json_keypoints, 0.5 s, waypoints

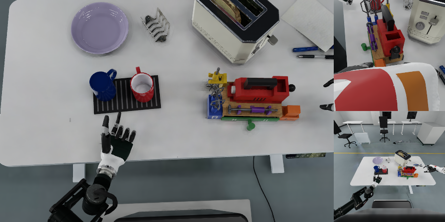R 445 -417 165, 25 76 -59, 95 -31 0, 55, tips -52 96 198, -57 168 213, -55 106 159, -75 108 152, -96 111 146. L 416 180 109, 93 17 32, 35 -27 -90, 83, tips 32 86 187, 34 197 195, 42 129 142, 58 138 132, 77 146 123. Camera 166 35 1075, 26 -1 -97, -3 -100 0
{"right": {"points": [414.6, -508.4, 236.3, 409.1, -404.8, 165.2, 480.5, -428.5, 165.0], "thumb": [-52.0, 96.3, 198.1], "index": [-57.1, 168.4, 212.8], "middle": [-54.6, 106.4, 158.7], "ring": [-75.1, 107.8, 151.8], "little": [-95.5, 111.3, 145.9]}, "left": {"points": [304.4, 159.8, 70.7, 434.5, 166.4, 62.3, 398.2, 194.0, 154.8], "thumb": [31.6, 86.1, 187.2], "index": [33.9, 197.3, 195.4], "middle": [42.3, 128.9, 142.0], "ring": [57.6, 138.0, 132.0], "little": [77.0, 145.7, 123.0]}}

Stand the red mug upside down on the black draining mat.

{"right": {"points": [414.7, -508.6, 236.2, 406.7, -404.3, 165.0, 483.0, -429.5, 164.9], "thumb": [-52.0, 96.4, 198.0], "index": [-57.1, 168.2, 212.8]}, "left": {"points": [313.8, 194.8, 63.1, 442.8, 168.8, 64.9, 393.9, 157.2, 160.5], "thumb": [31.6, 86.6, 187.3], "index": [34.0, 196.9, 195.5], "ring": [57.5, 137.9, 131.9]}}
